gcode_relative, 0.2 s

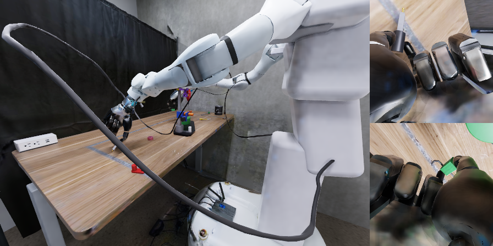R 665 -66 127, 8 7 -99, -92 -38 -10, 24, tips -21 -145 243, -21 -180 244, -5 -143 145, 21 -137 143, 37 -147 131. L 580 466 50, -33 44 -84, 90 41 -14, 14, tips -40 154 227, -40 181 227, -20 155 132, 0 156 130, 15 166 116. Camera 20 779 294, 52 -82 -26, -84 -54 0

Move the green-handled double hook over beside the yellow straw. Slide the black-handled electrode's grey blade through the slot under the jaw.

T1 G91 G1 X-15.2 Y-18.9 Z18.4 A2.2 B0.5 C1.2 S0.0
T2 G91 G1 X-4.4 Y2.8 Z2.1 A-5.5 B-0.7 C0.1 S0.0
